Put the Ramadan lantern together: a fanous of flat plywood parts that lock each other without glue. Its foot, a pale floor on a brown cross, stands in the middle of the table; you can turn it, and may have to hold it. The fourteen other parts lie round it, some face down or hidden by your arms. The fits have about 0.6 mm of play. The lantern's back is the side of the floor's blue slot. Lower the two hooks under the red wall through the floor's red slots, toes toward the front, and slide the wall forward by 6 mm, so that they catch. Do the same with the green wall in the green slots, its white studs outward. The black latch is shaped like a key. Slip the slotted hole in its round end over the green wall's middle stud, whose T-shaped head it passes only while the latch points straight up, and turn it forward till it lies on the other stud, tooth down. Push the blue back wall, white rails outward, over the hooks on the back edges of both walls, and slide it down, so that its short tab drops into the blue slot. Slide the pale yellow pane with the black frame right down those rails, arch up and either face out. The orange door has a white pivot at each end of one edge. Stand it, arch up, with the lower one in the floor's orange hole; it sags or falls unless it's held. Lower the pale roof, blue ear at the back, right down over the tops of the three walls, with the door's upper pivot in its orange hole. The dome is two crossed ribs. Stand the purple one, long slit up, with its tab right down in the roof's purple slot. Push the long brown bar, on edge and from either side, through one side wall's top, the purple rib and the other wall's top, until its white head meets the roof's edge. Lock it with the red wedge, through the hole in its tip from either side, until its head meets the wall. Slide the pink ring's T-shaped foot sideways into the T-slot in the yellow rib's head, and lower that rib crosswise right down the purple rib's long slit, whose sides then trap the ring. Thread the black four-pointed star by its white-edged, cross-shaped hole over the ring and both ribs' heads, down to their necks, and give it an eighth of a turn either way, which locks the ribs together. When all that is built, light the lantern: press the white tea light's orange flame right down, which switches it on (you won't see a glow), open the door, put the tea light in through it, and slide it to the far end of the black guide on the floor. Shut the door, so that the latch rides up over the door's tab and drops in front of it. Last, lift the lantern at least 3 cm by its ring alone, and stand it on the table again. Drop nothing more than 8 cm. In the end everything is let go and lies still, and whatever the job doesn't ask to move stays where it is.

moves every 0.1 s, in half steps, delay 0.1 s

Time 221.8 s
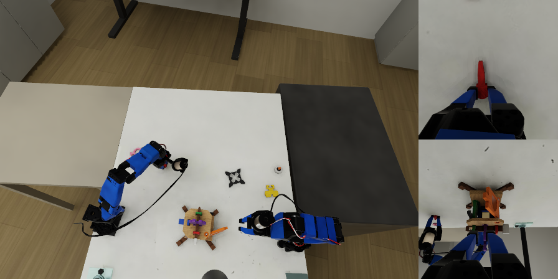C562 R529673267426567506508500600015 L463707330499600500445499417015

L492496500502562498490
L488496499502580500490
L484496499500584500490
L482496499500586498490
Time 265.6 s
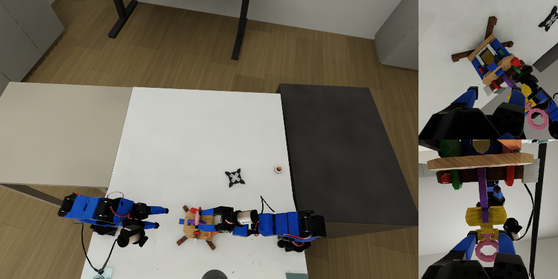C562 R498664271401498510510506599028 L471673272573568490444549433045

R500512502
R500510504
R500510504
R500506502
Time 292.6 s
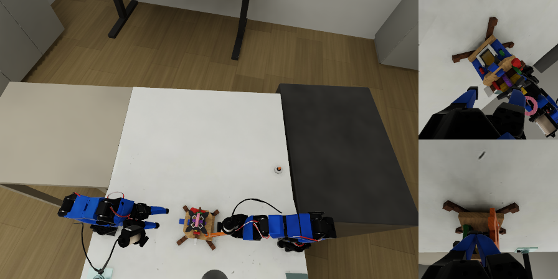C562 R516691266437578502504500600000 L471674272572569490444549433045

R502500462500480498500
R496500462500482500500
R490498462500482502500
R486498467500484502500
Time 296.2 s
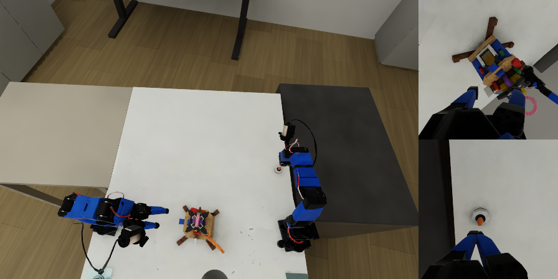C562 R572694326498599511600501502000 L471674272572569490444549433045

R498510498
R496518498498498500500
R494524496
R494518496
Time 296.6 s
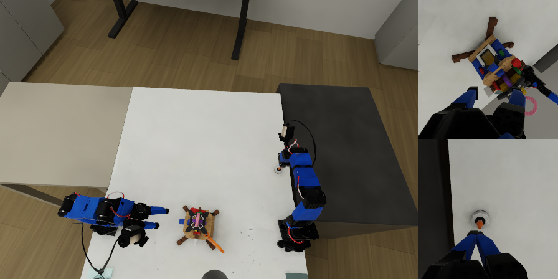C562 R572696326498599510600501502000 L471674272572569490444549433045

R496512496498496500500
R496506500
R496504498
hold
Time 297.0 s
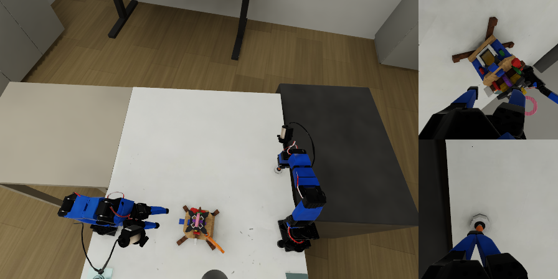C562 R572698325498600509600501502000 L471674272572569490444549433045

hold
R496500500
hold
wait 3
R498504500
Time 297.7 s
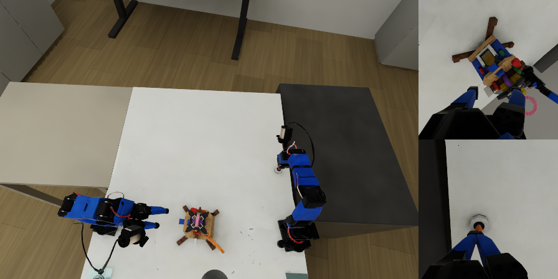C562 R571698325498600509600501503000 L471674272572569490444549433045

R496508500500502500500
R498510500
R500510500
R500510498
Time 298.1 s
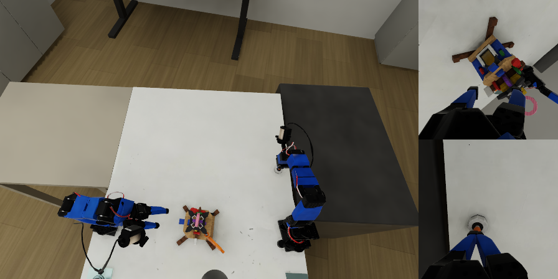C562 R571699325498599510600501504000 L471674272572569490444549433045

R500512498
R502512498
R500514498
R502514496
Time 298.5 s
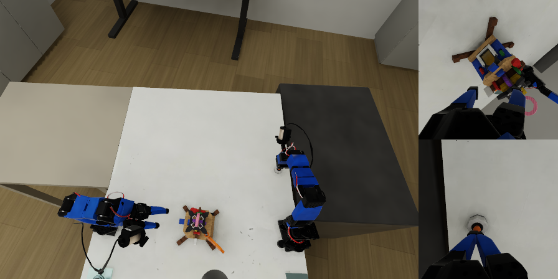C562 R571700326498599511600501504000 L471674272572569490444549433045

R502516496
R502514494
R500500500500500500500
hold
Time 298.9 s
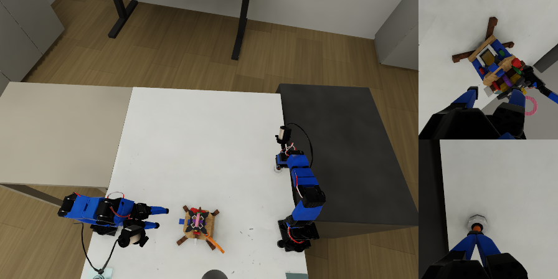C562 R571701327498599513600501504000 L471674272572569490444549433045

R500504496
R500504496
R500496498500502500540
R502490500500502500540
R506488496504504500531
R512486491510508501512
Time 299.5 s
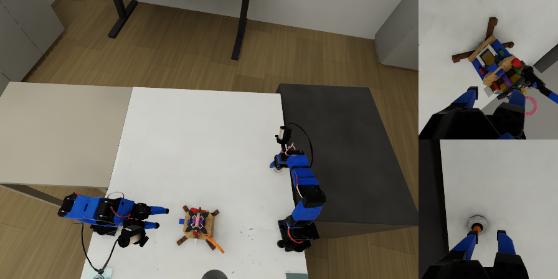C562 R571700326498599514600501504033 L471674272572569490444549433045

R512492491528508501500
R512498491542510502500
R513502489548510501500
R513504489550508501500
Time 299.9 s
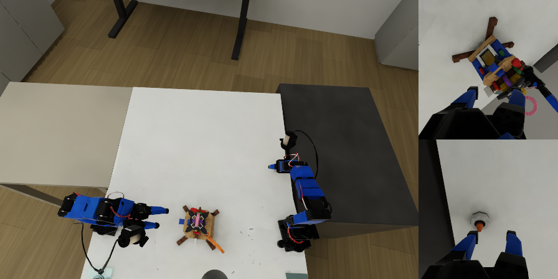C562 R572698325498592538600502501040 L471674272572569490444549433045

R511506489552508499500
R511506489552508499500
R511508487540508500500
R509510489532506500500
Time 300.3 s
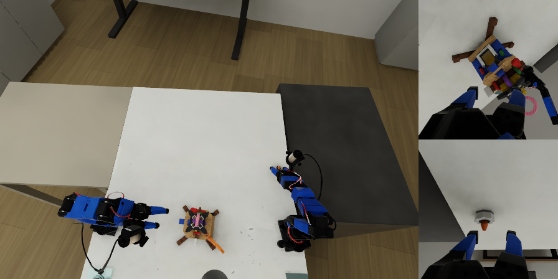C562 R574699324500567574600502498040 L471674272572569490444549433046

R508506494520506501500
R508508492506504502500
R506502498
R504502500
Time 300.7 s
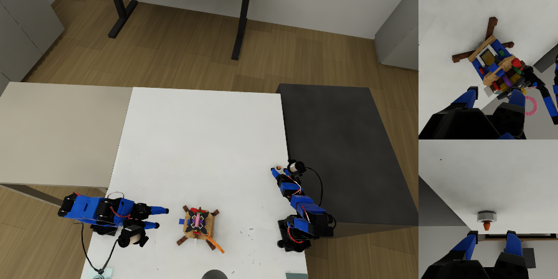C562 R574699323501558581600502498040 L471674272572569490444549433046

R504502500
R504502500
R504500500
hold
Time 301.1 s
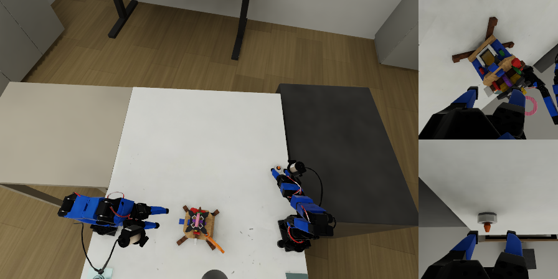C562 R575699323501559581600502497040 L471674272572569490444549433046

hold
hold
R502500506
R503500512502500500500
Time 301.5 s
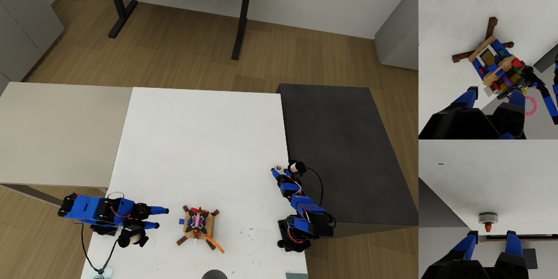C562 R575699323502559581600502496040 L471674272572569490444549433046

R505510520504500498500
R507518528506500496500
R505514522
R503504514
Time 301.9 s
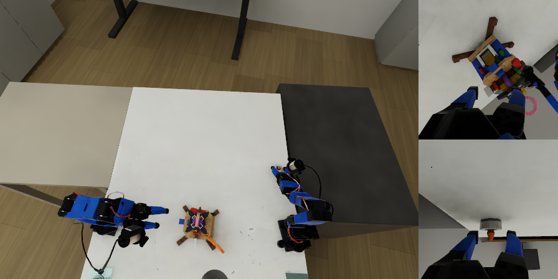C562 R576703327503558581600502495040 L471674272572569490444549433046

R500506506
R500510502
R500510502
R500510502
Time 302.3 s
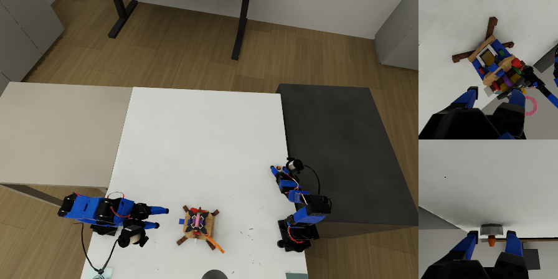C562 R576704327503558581600502495040 L471674272572569490444549433046

R492506502502496500489
R482500503502494504489
R486498505502496502464
R492498502500496500469
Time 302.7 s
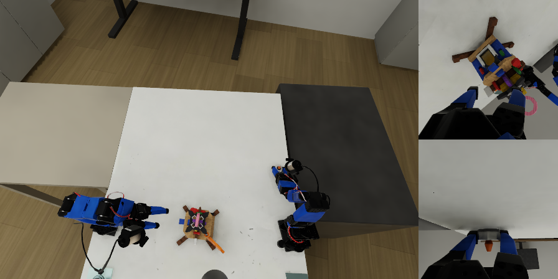C562 R575705327502558582600502496030 L471674272572569490444549433046

R496500502500498500472
R494498502502498500472
R494498502502498500472
R496500500
hold
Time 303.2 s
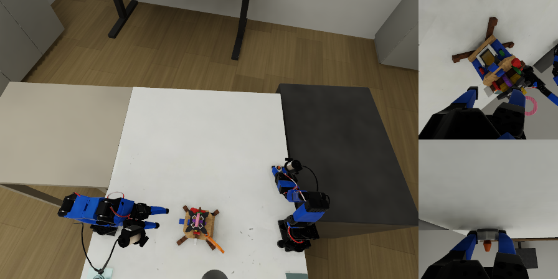C562 R575705328501557582600503496029 L471674272572569490444549433046

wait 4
R500496498498500500490
R502494496
R494478494498498500490 L500498500
R486464495496494500490 L500494500500500496500
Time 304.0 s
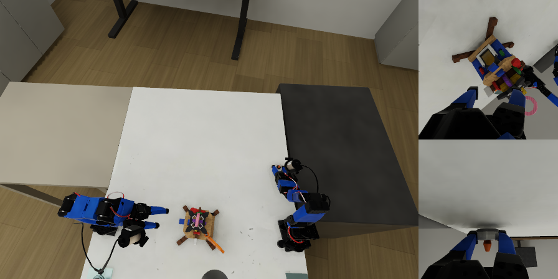C562 R574703328501558582600503497029 L471674272572569490444549433046

R450466495500476500490
R417476488502462500490
R394488474500450500490
R386494464500444500490
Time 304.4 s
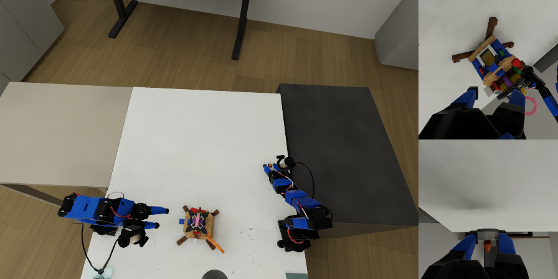C562 R561697326483556581598503519029 L471674272572569490444549433046

R400498455498450500490
R415496454500456500490
R444496467500470500490
R469498478500482500490
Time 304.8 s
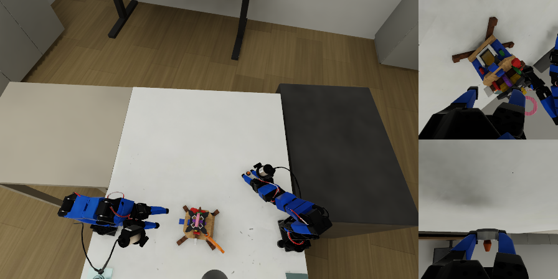C562 R541697317456557569586503552029 L471674272572569490444549433046

R487498491500492500490
R498498498
hold
hold
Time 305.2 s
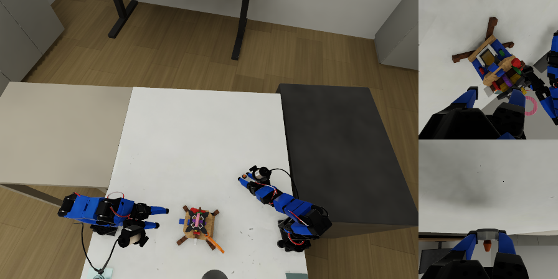C562 R538697315452557567582503557029 L471674272572569490444549433046

R494498496500498500490
R488498493500494500490
R464496470502478500490
R441496447502462498490
R432496421502450496490
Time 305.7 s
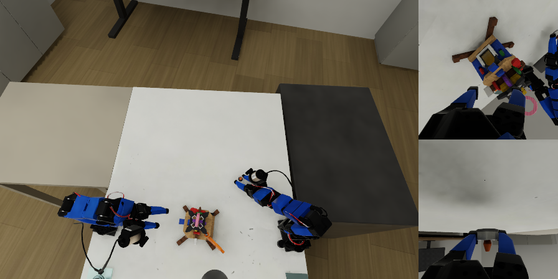C562 R532696310445557561575503566029 L471674272572569490444549433046

R429494408502444498490
R438496395502442498490
R450496390502444498490
R464500394502446496490
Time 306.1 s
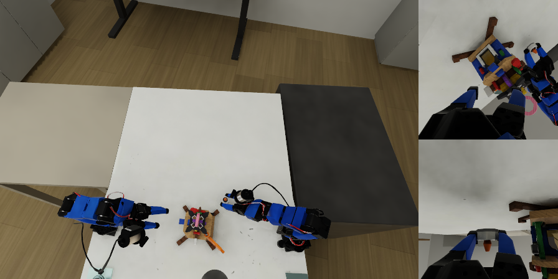C562 R518695290426557534543502590029 L471673272572568490444549433046

R473506399502450494490
R470506431502466498490
R470506462502480500490
R469506488502492502490
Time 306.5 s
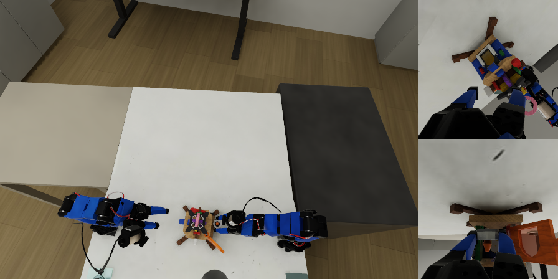C562 R512696272420560510514501599029 L471673272572568490444549433046

R468506500
R482506503
R492500502
hold
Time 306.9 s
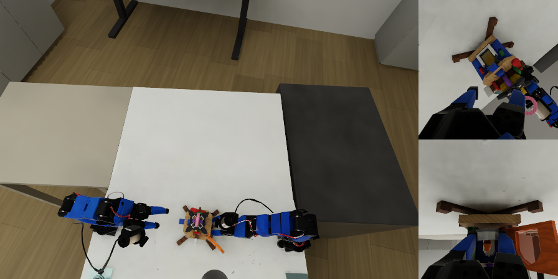C562 R507697271420559509511501599029 L471673272572568490444549433046

hold
hold
hold
R498504500
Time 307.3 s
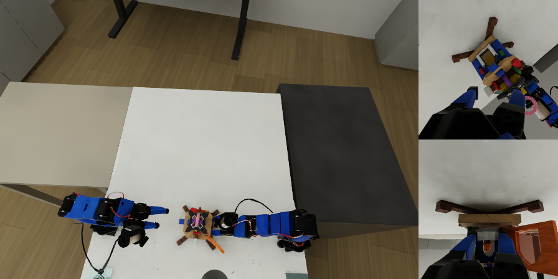C562 R507697271420559509511501599029 L471673272572568490444549433046

R498506500
R498506500
R498504500
R498504500
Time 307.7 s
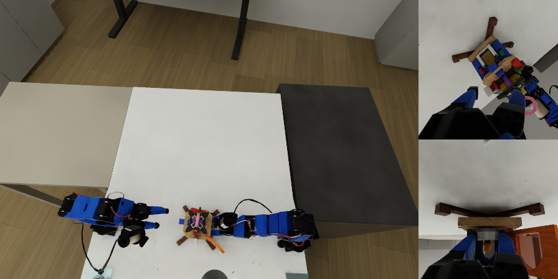C562 R506699271420559509511500599029 L471673272572568490444549433046

R496506500
R498504506500502500514
R501500510502504500500
R502500508
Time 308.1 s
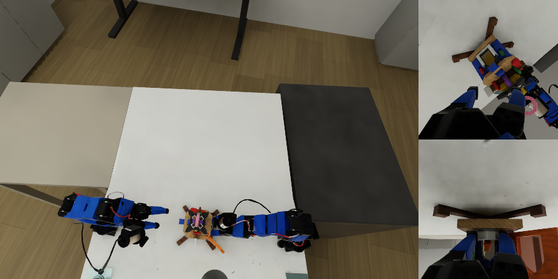C562 R506699271419558509511500599034 L471673272572568490444549433046

R502500508500502500494
R506500504500502500492
R508500504500502500494
R518500501
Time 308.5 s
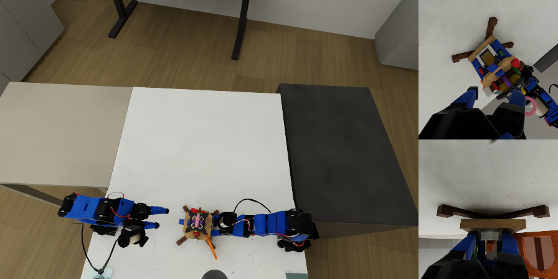C562 R506699272419559510512500599033 L471673272572568490444549433046

R524500499
R528502499
R528502499
R518500499
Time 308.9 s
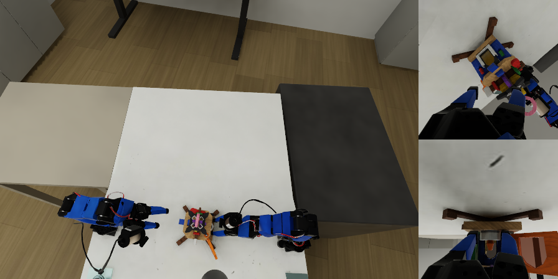C562 R510699271419558510512500599033 L471673272572568490444549433046

R510502501
R506502502
R504500502
R504504498500498498473
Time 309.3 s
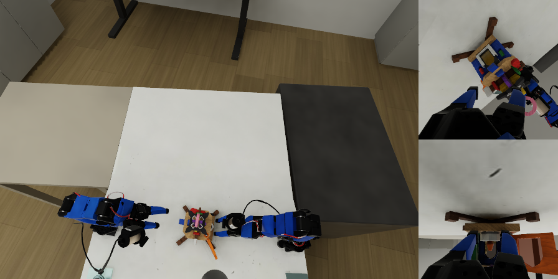C562 R512699271419558510512500599033 L471673272572568490444549433046

R506508494500498496473
R505506488498496506484
R505504482499494514500
R507506482499494512500
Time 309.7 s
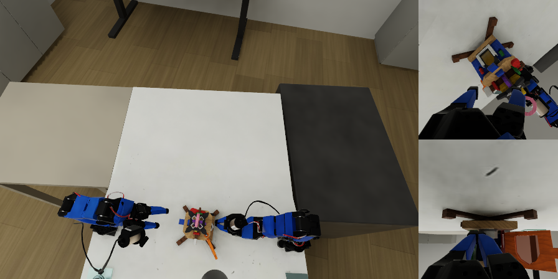C562 R512699270416554508510500600003 L471673272572568490444549433046

R505504482499494514500
R505504488498496508500
R506506496
R504504498
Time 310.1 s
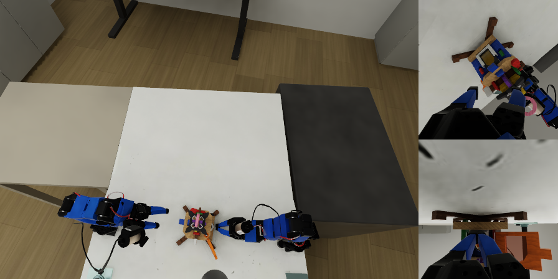C562 R512699267412546505506500600003 L471673272572568490444549433046

R504504498
R504504498
R504504498
hold
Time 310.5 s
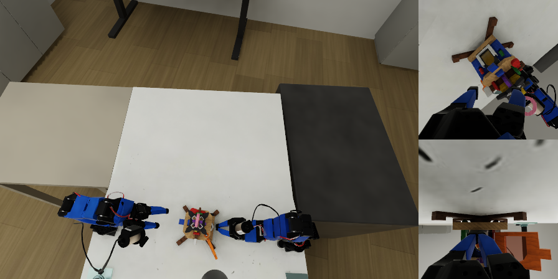C562 R513699267412547505506501600003 L471673272572568490444549433046

hold
hold
R494498500500500502500
R490496501
R486494501500500504500
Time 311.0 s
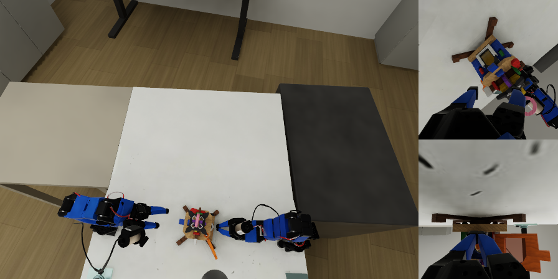C562 R513700267412547505506501600003 L471673272572568490444549433046

R486494499
R486500499
R484502501
R488500501500500498500
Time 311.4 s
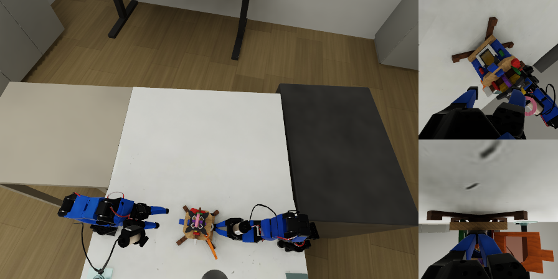C562 R510699267411545504505501600003 L471673272572568490444549433046

R488498501
R486498501
R486496501
R488500501
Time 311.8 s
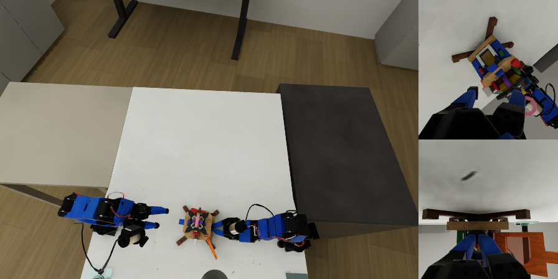C562 R508699267411546504505501600003 L471673272572568490444549433046

R484500501
R486498501
R486498503
R486498505
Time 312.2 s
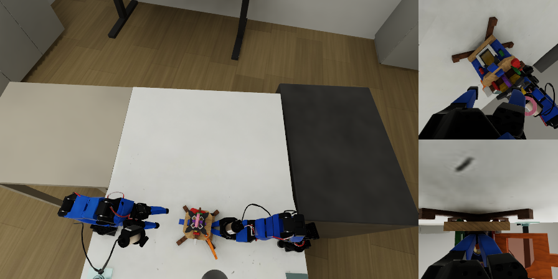C562 R505699267411546504505501600003 L471673272572568490444549433046

R488498507500502500500
R486498509
R484500509500504500500
R486498509
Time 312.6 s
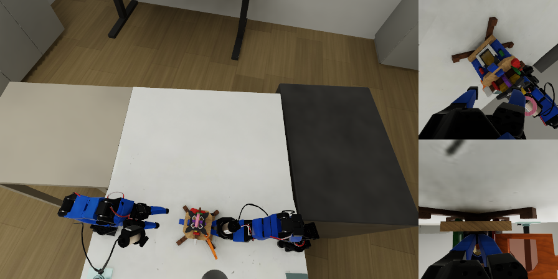C562 R503699267411546504505501600003 L471673272572568490444549433046

R486496509
R484500509
R486498509
R492496508
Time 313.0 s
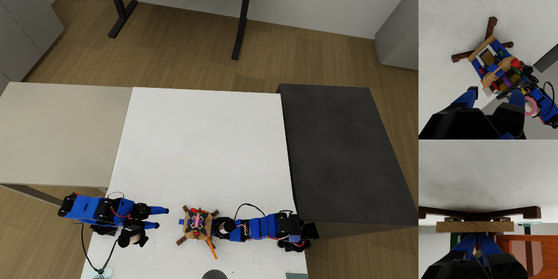C562 R501700267412547504506501600003 L471673272572568490444549433046

R494496508
R494496508
R496494506
R496494504
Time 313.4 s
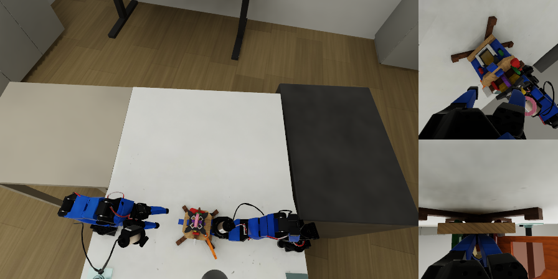C562 R500700268412547505506501600003 L471673272572568490444549433046

hold
hold
hold
hold
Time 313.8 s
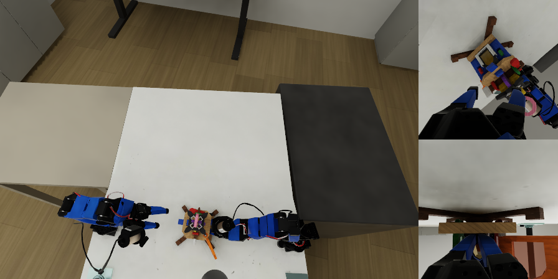C562 R500700268412547505506501600003 L471673272572568490444549433046

R504498500
R508494498500498502500
R524494493
R537500486500496500500
R549502485500496494500
R553498487499496490500
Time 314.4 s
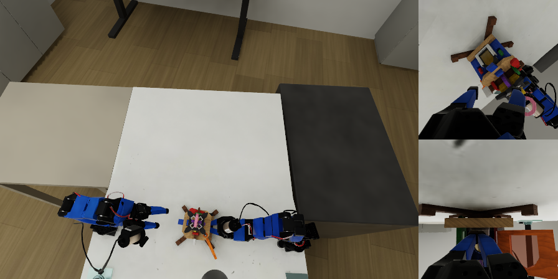C562 R505698268411545505506501600003 L471673272572568490444549433046

R547486487499496484500
R542478490499496478500
R531466488499496480496
R525464487499494480500
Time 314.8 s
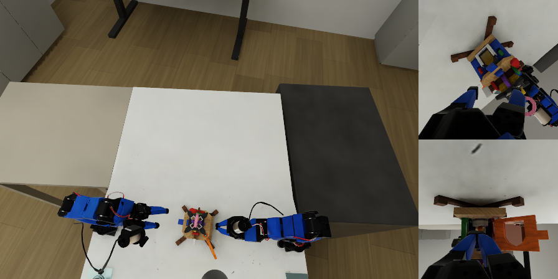C562 R513693267416554504506501600001 L471673272572568490444549433046

R501470472499486478500
R482478457501480476500
R465486436501472476500
R450488419503468476500
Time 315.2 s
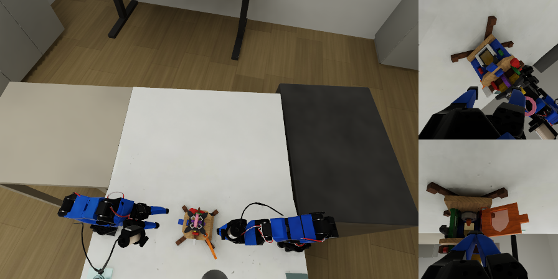C562 R512687260426568496496501600000 L471673272572568490444549433046

R456488420503470480500
R466488428503474486500
R481494451503484490500
R495498474502492494500
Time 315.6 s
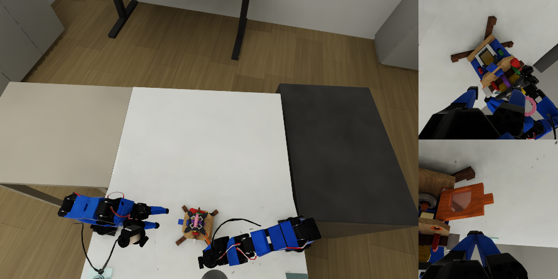C562 R503684246438577485477500597000 L471673272572568490444549433046

R501502488
R504506492
R506508494
R506508494
